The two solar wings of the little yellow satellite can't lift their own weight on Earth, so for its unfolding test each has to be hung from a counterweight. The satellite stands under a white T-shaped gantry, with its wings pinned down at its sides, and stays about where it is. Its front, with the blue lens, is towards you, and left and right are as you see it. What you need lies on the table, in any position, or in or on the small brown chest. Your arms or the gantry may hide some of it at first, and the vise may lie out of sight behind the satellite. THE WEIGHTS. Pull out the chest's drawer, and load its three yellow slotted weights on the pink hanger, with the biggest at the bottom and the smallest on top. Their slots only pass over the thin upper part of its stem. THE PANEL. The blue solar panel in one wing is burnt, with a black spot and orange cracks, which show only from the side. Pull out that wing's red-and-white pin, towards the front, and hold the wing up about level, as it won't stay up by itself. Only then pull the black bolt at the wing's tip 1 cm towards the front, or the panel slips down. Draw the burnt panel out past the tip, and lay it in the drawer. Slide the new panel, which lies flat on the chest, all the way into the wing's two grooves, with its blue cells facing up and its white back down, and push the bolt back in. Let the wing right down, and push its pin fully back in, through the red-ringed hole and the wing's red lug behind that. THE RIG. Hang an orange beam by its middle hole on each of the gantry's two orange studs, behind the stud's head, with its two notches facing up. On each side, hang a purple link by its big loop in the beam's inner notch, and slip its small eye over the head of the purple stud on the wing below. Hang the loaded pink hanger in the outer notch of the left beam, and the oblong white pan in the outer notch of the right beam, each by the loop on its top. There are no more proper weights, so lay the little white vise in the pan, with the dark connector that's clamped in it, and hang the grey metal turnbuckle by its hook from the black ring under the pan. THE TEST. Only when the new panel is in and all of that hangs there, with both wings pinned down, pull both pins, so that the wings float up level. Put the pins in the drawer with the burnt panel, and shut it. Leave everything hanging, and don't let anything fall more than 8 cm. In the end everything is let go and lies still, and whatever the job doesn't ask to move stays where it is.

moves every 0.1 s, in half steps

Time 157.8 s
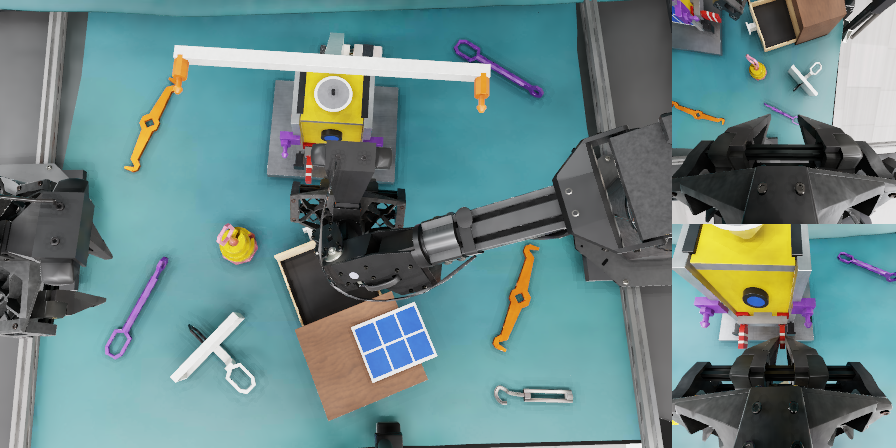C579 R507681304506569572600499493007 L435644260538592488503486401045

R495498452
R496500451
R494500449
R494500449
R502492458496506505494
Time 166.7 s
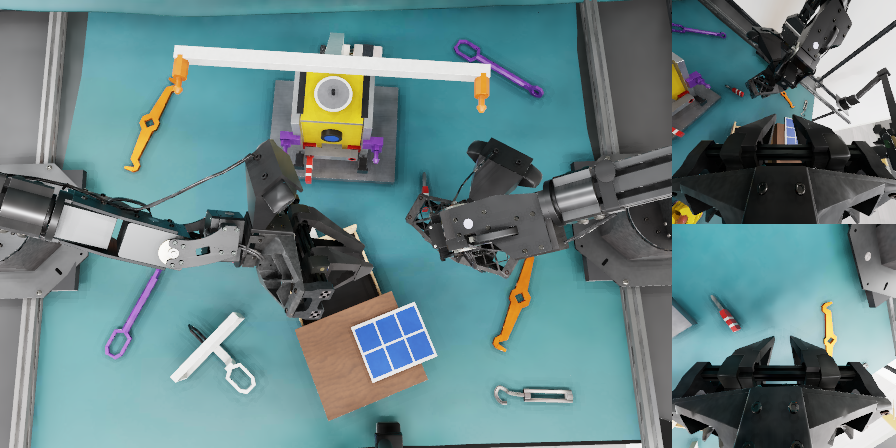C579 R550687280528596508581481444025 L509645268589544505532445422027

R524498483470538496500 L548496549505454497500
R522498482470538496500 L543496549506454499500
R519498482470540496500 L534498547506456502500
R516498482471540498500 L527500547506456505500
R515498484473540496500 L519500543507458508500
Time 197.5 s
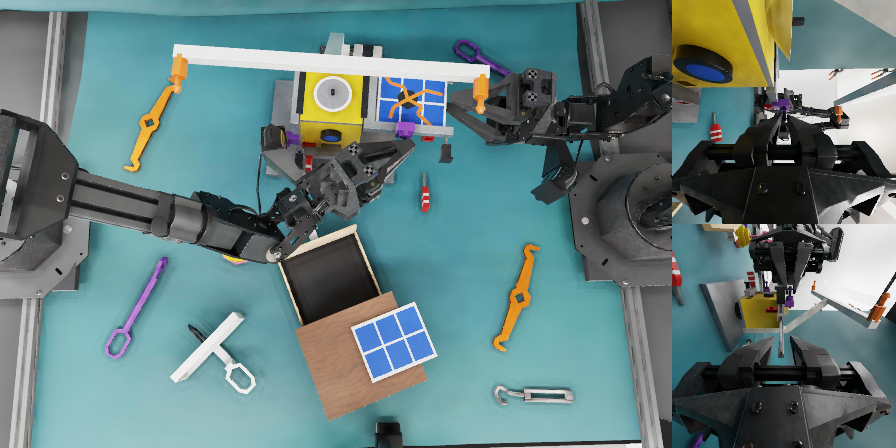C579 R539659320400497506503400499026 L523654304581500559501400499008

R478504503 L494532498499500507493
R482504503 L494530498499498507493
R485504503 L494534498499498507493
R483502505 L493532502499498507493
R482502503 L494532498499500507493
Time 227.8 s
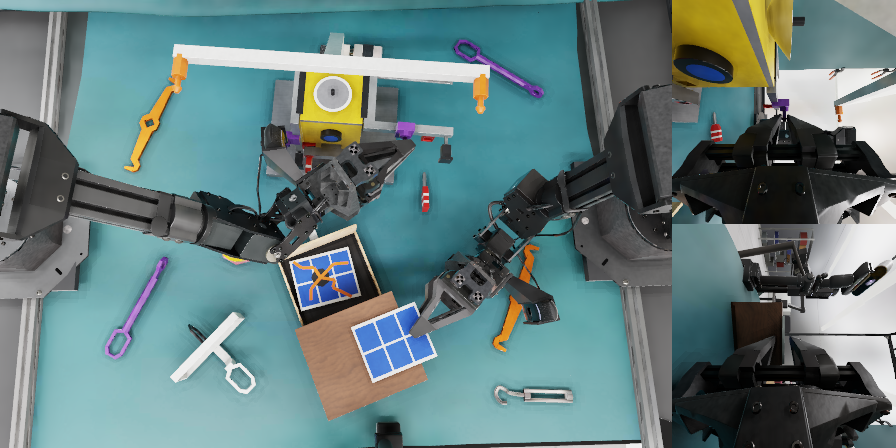C579 R527673245431500428500400500018 L523654304581500559501400499008

R499494494499498502476 L493530502499498507493
R498494493499498502489 L493530499499500507493
R498498493 L493530499499500507493
R498498493 L494530501499498507493
R498498493 L494530501499498507493
R499498494 L493530499499498507493
R499498494 L493530499499500507493
R499498494 L496530499499500507493
R499498494 L494530501499498507493
R499498494 L493530499499498507493
R499498494 L493532502499498507493
R499498494 L494530501499498507493
R498498496 L494530501499498507493
R499498494 L493532502499498507493
R499498494 L494530498499500507493
R499498494 L493530499499500507493
R499498494 L493532502499498507493
R498498496 L494532501499498507493
R498498493 L493530499499498507493
R499498494 L493532499499498507493
R499498494 L494532498499500507493
R499498494 L493530499499500507493
R499498494 L493530499499498507493
R498498496 L494530501499498507493
R498498496 L493530502499498507493
R498498496 L494530501499498507493
R502482501 L493532499499498507493
R503466505 L493530502499498507493
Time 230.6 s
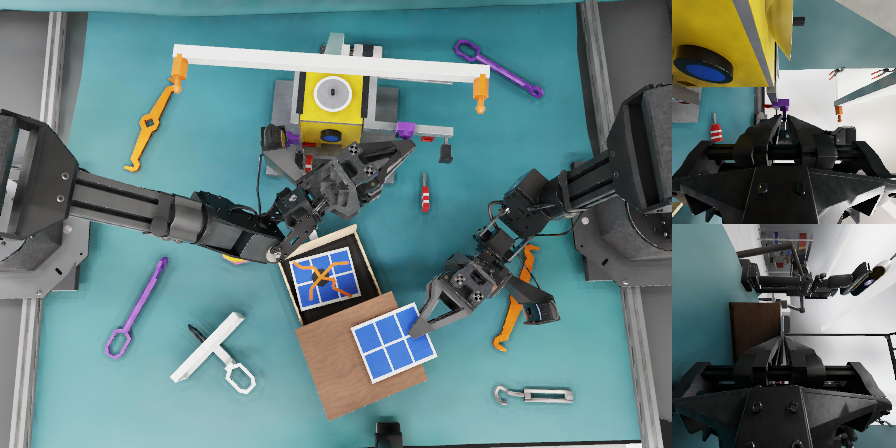C579 R527671244432500427500400501003 L523654304581500559501400499008

R509456533498496506498 L494530498499500507493
R518456561495494509498 L494530498499500507493
R515466561494494508498 L493530502499498507493
R520468562494492508498 L493530499499498507493
R528468561495490509498 L493530499499498507493
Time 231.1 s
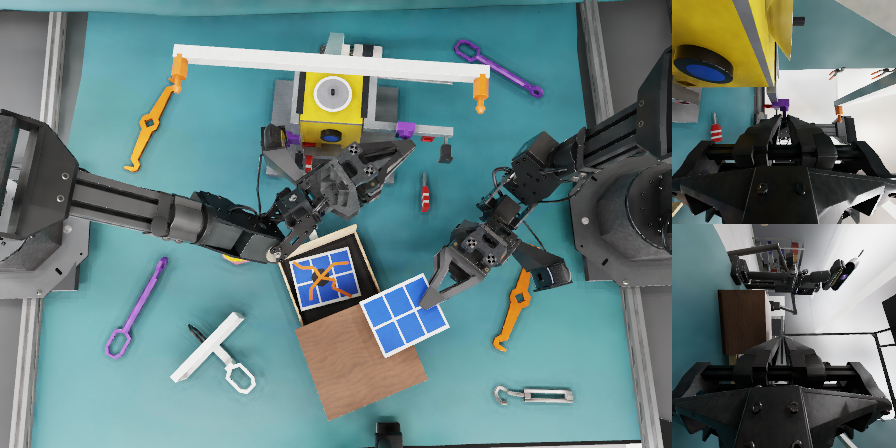C579 R531664255436494424504400504003 L523654304581500559501400499008

R528462574496490512498 L493530499499498507493
R522472553497494508498 L494530501499498507493
R523472551499494507498 L494532501499498507493
R529472554501492508498 L494530501499498507493
R532468572501494511498 L493530499499500507493
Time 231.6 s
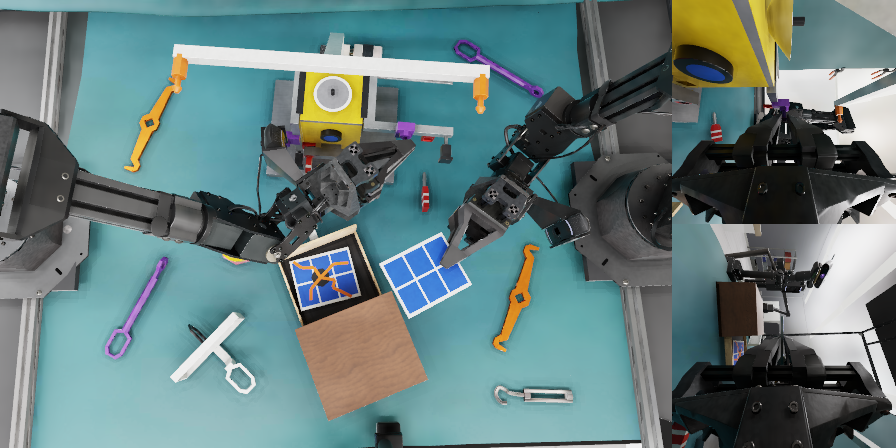C579 R536660266440490421508401507003 L523654304581500559501400499008

R522476556500496510498 L494532498499500507493
R527478552501498508498 L493532502499498507493
R535478556504496508498 L493530502499498507493
R540476572505500507498 L494530501499498507493
R528482555503500505498 L493530499499498507493
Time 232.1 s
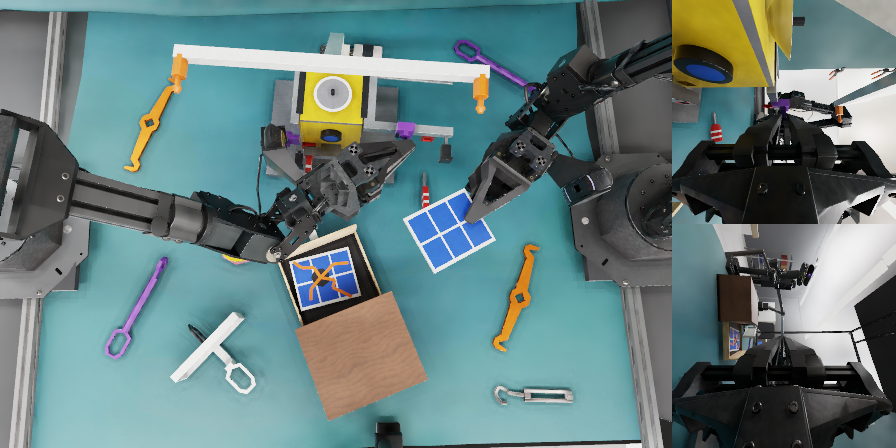C579 R544655281441487420513401507003 L523654304581500559501400499008

R531484551505502504498 L493530499499498507493
R540486552505502504498 L494532501499498507493
R548484569506506505498 L496528499499500507493
R535488553505506504498 L494530498499500507493
R537492550504510501498 L493532499499498507493
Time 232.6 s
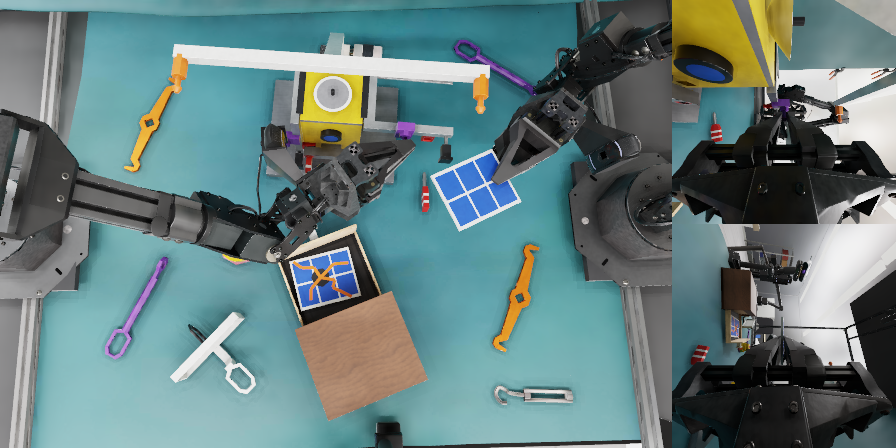C579 R552653292439488422515401504003 L523654304581500559501400499008

R544496550503512500498 L493532502499498507493
R546496555503516500498 L494530501499498507493
R545500556502524497498 L493532502499498507493
R543504552502528497498 L493530499499498507493
R535510553499534494498 L493530502499498507493
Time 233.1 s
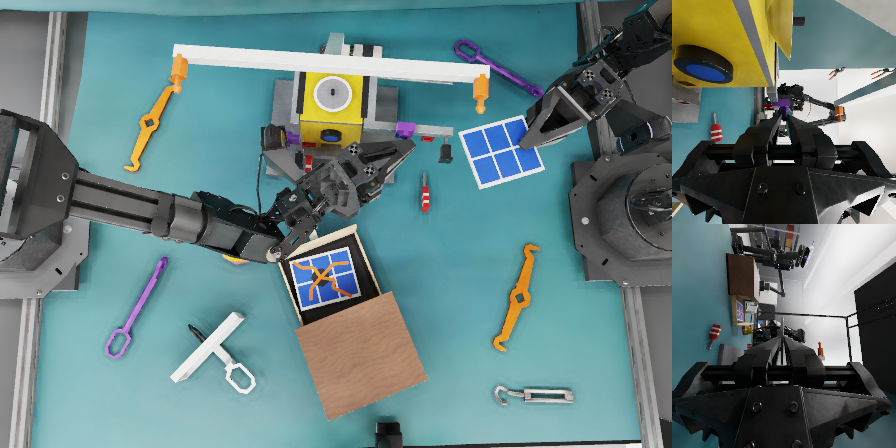C579 R560653303429490431514401501003 L523654304581500559501400499008

R526512551499536494498 L494530501499498507493
R515516545499534492498 L493530502499498507493
R507518539499532492498 L494530501499498507493
R502514527498524493498 L493532499499500507493
R500512523498520493498 L494530501499498507493
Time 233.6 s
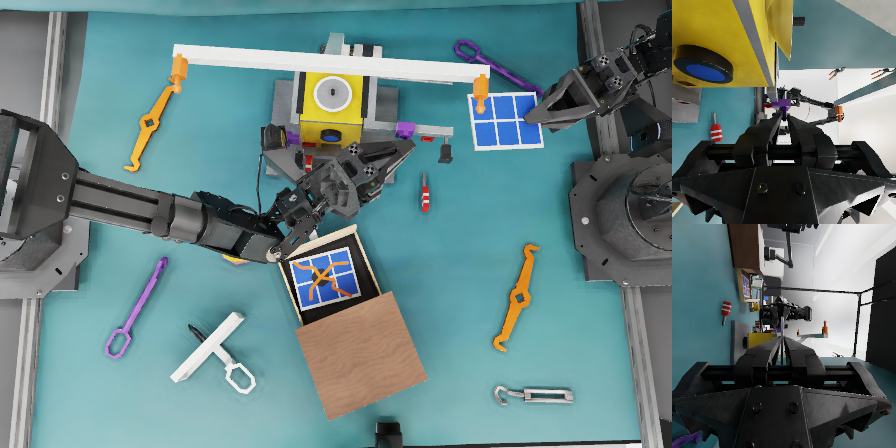C579 R563656313414494450508400498003 L523654304581500559501400499008

R498512519498518493498 L494530501499498507493
R499512517497516495498 L493530499499500507493
R498510516497514495498 L493530499499498507493
R499510514497512495498 L494532501499498507493
R494508511495510496498 L494530501499498507493
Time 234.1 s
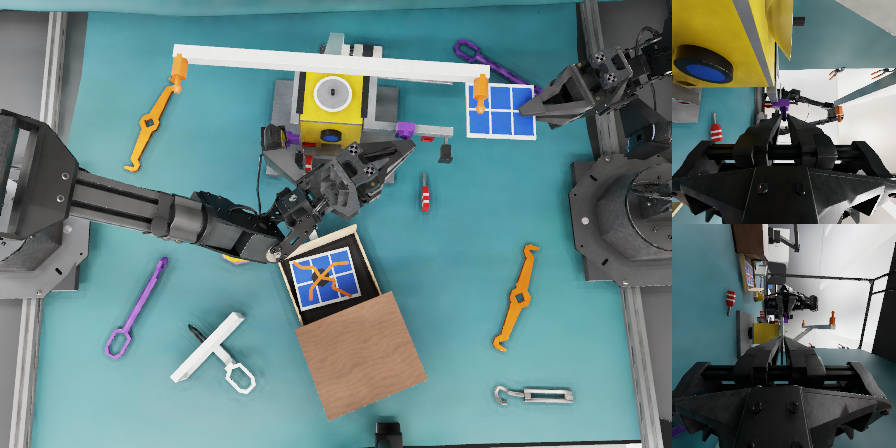C579 R563658316409498459504400498003 L523654304581500559501400499008

R491506508495510496498 L493530499499498507493
R491506505495508496498 L493530499499500507493
R493504502 L493532499499500507493
R497502498 L493530502499498507493
R497502495 L494532501499498507493
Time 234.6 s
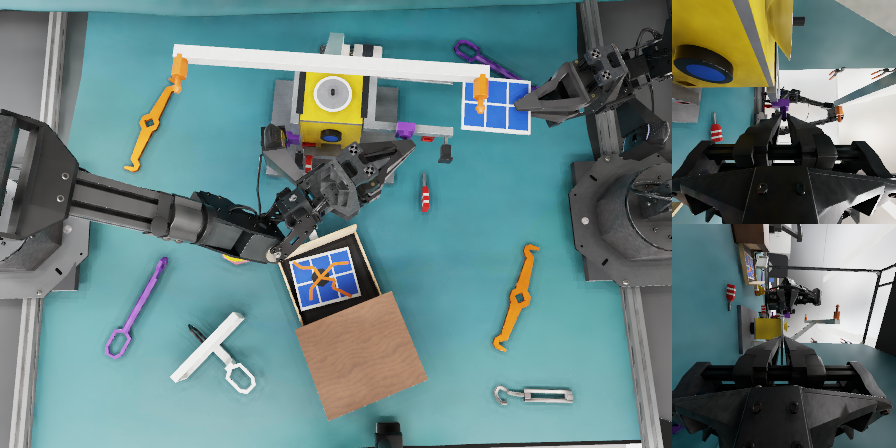C579 R562659319407499464502400499003 L523654304581500559501400499008

R497500495 L493532499499498507493
R498500493 L493530502499498507493
R499500494 L493530502499498507493
R499500494 L493532499499498507493
R498500493 L494530501499498507493
R499500494 L493530499499500507493
R499500494 L494530498499500507493
R498500493 L494532501499498507493
R499502494 L494530501499498507493
R499500494 L493530499499498507493
R499500494 L493530499499498507493
R498502493 L493530502499498507493
R498500493 L493530502499498507493
R498500493 L493532499499500507493
R499500494 L493530499499500507493
R498500496 L493532499499498507493
R498500493 L494530501499498507493
R499500494 L493530502499498507493
R499500494 L493530499499498507493
R498500493 L493530499499498507493
R499500494 L494530501499500507493
R498500493 L494530501499498507493
R495502493499500502498 L493530499499498507493
R491504493498500503498 L493532499499498507493
R492504491 L494530501499498507493
R493502492 L494530498499500507493
R498502493 L494530501499498507493
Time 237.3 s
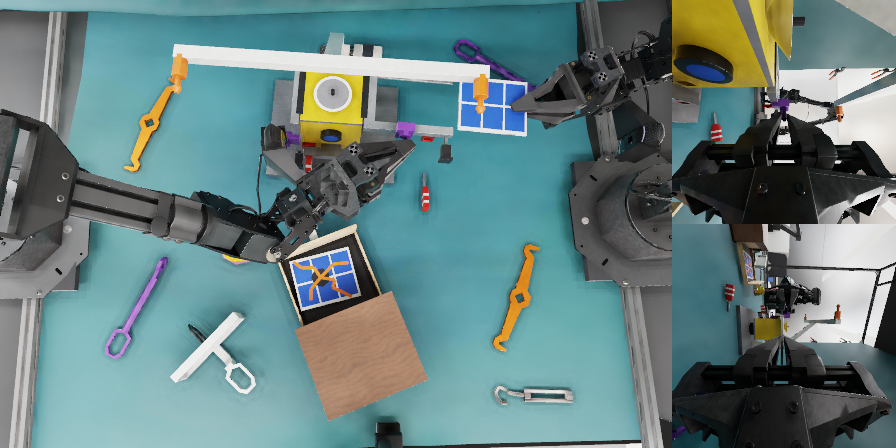C579 R561660318407498464503400499003 L523654304581500559501400499008

R498502493 L494530501499498507493
R499502494 L493530499499498507493
R499502494 L494530501499498507493
R499500494 L494532501499498507493
R499500494 L493532499499500507493
R499500494 L493530499499500507493
R498500493 L494530501499498507493
R499500494 L494532501499498507493
R499500494 L493530499499498507493
R499500494 L493530499499498507493
R499500494 L493532502499498507493
R499500494 L493532499499500507493
R499500494 L493530499499498507493
R498500496 L493530499499498507493
R498500496 L493530499499498507493
R498500496 L493530499499500507493
R499500494 L494530501499498507493
L494532501499498507493
L493530499499498507493
L493530499499500507493
L494530501499498507493
L493532499499498507493
L494530501499498507493
L493530499499498507493
R493500502 L493532499499500507493
R488500506 L494530501499498507493
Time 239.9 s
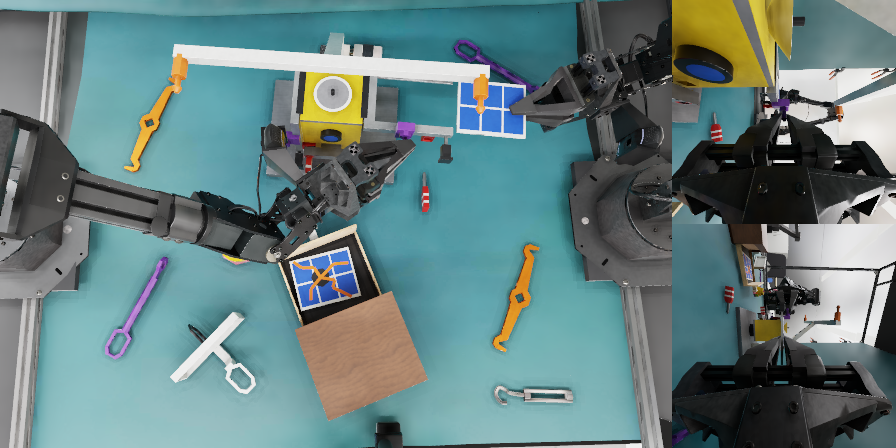C579 R560660317407497464503400500003 L523654304581500559501400499008

R486500504 L493530499499498507493
R485500506 L493530499499498507493
R484500508 L493530499499500507493
R485500506 L493530499499500507493
R484498508 L493532499499498507493
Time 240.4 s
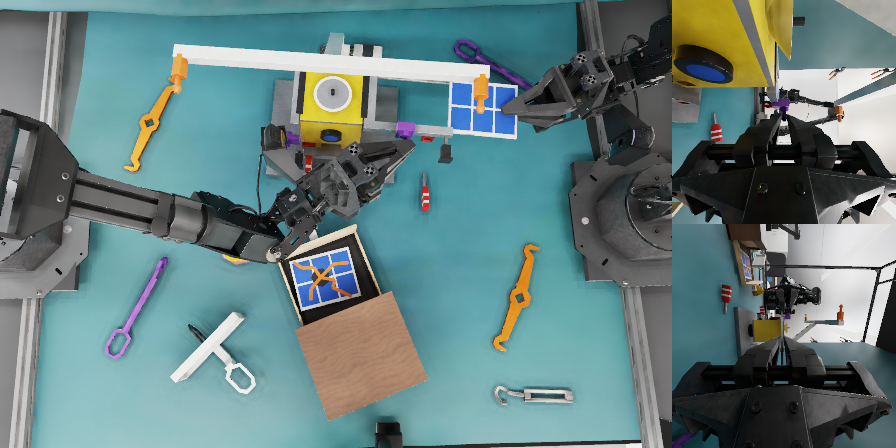C579 R557660317407497465503400501003 L523654304581500559501400499008

R482498506 L494532498499500507493
R483498505 L493530502499498507493
R484498508503498500498 L493530502499498507493
R482498506 L493530499499498507493
R484500508 L494530501499498507493
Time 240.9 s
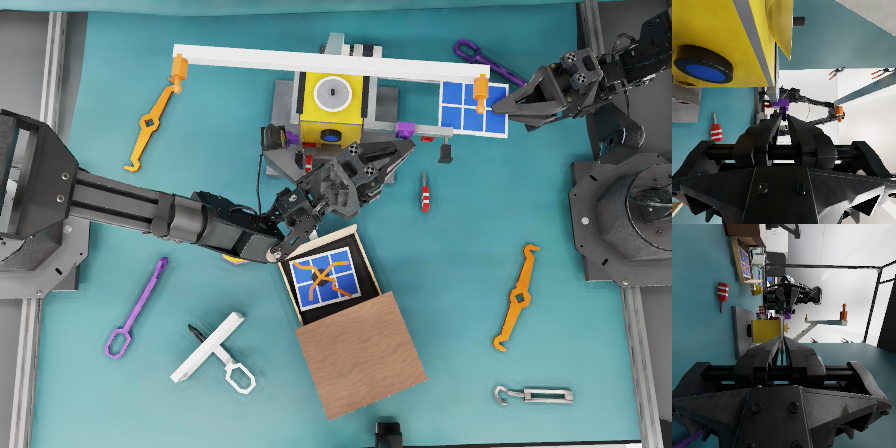C579 R554660318407497464503400501003 L523654304581500559501400499008

R482498506 L494530501499498507493
R482498506 L493530502499498507493
R485498506 L493532499499500507493
R483498505 L493530499499500507493
R482498506 L494530501499498507493
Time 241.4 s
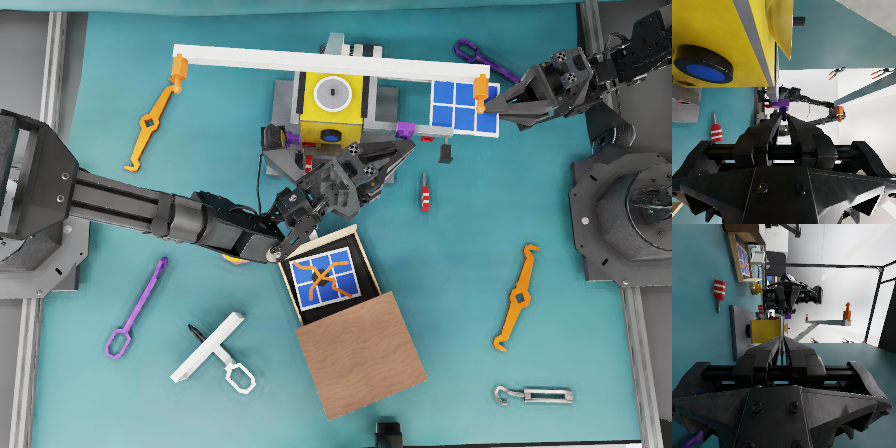C579 R551660318407497464503400501003 L523654304581500559501400499008

R482498506 L493532499499498507493
R483500505 L493530499499498507493
R482498506 L493530499499500507493
R482498506 L496528499499500507493
R482498506 L493530499499498507493
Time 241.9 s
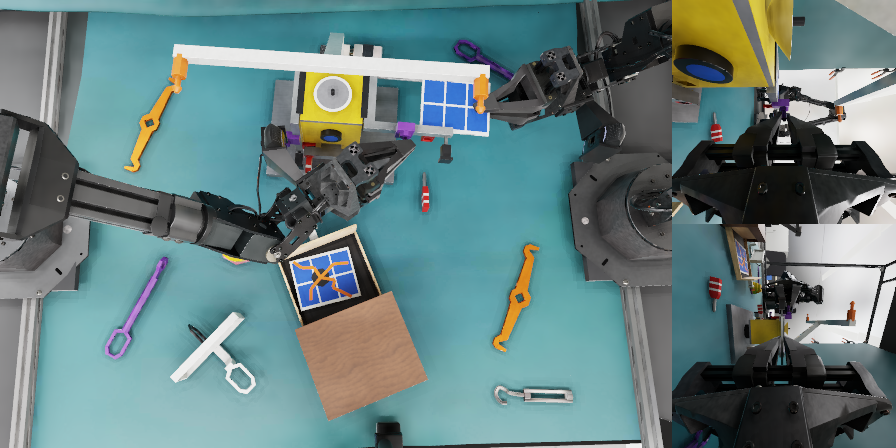C579 R548660318407497464503400501003 L523654304581500559501400499008

R481498505 L493530499499498507493
R482498506 L493530499499498507493
R482498506 L493530499499500507493
R481498505 L494530501499498507493
R482498503503498502498 L494530501499498507493
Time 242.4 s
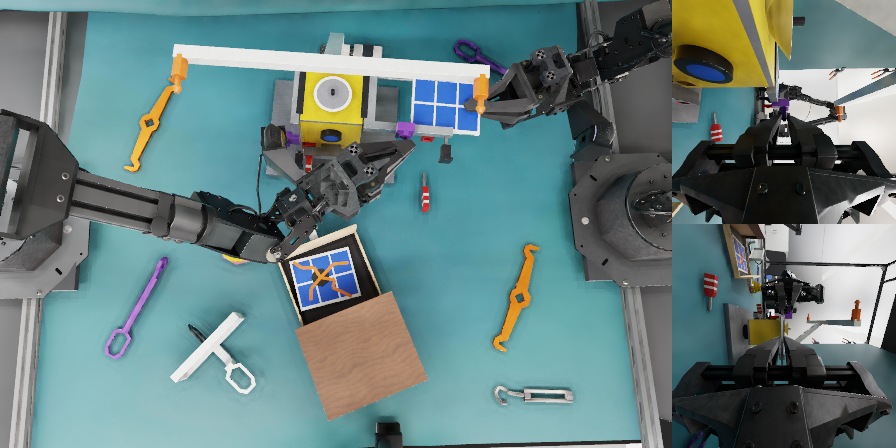C579 R545660318407497464503400501003 L523654304581500559501400499008

R481498505 L493530499499498507493
R481498505 L493530499499498507493
R481496505 L493532499499500507493
R481496505 L494530501499498507493
R481496505 L492530501499498507493
